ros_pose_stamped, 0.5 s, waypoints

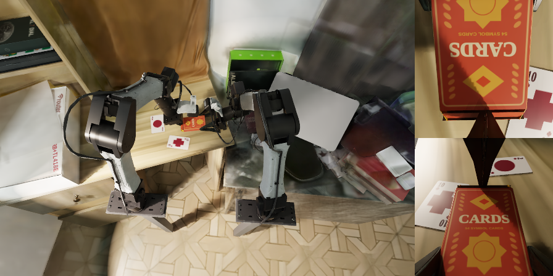R 332 18 47, -16 90 -41, 99 16 -3, 62. L 318 107 54, -1 -29 -96, -99 -16 6, 0. Camera -153 -23 848, 46 2 -89, 6 -100 1
right_pose: {position: {x: 0.3318, y: 0.0184, z: 0.0469}, orientation: {x: -0.551, y: -0.632, z: -0.342, w: 0.423}}
right_gripper: {position: 0.0621}
left_pose: {position: {x: 0.3180, y: 0.1074, z: 0.0543}, orientation: {x: 0.755, y: -0.639, z: 0.090, w: 0.114}}
left_gripper: {position: 0.0000}

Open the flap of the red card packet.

right_pose: {position: {x: 0.3315, y: 0.0181, z: 0.0473}, orientation: {x: -0.551, y: -0.629, z: -0.345, w: 0.425}}
right_gripper: {position: 0.0401}
left_pose: {position: {x: 0.3171, y: 0.1118, z: 0.0424}, orientation: {x: 0.753, y: -0.640, z: 0.098, w: 0.122}}
